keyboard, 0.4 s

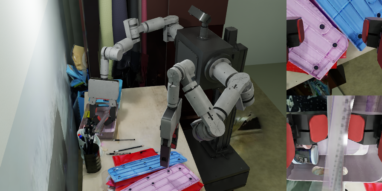R -253 1231 1488, -8 96 -26, 99 6 -9, 3. L 123 1089 1087, 0 100 1, 40 -1 92, 106. Camera 1261, 0 56 83, 100 0 0

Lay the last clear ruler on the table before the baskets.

R> d6 r19 s2 i1 q12 j1 x3
